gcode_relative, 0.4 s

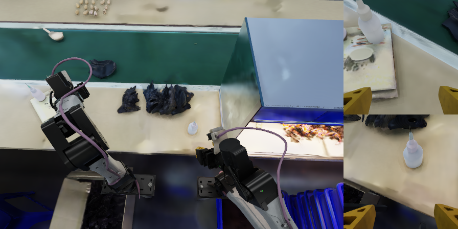R 126 -110 129, 62 38 -68, 39 -91 -15, 58. L 357 466 101, 59 44 -68, 58 -81 -2, 67. Camera -82 13 810, 44 2 -90, 4 -100 0

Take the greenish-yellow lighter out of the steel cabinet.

T1 G91 G1 X-19.6 Y-28.5 Z17.7 A-0.5 B0.7 C-7.7 S53.0
T2 G91 G1 X-15.0 Y-42.7 Z0.7 A-0.3 B0.4 C-6.9 S67.8
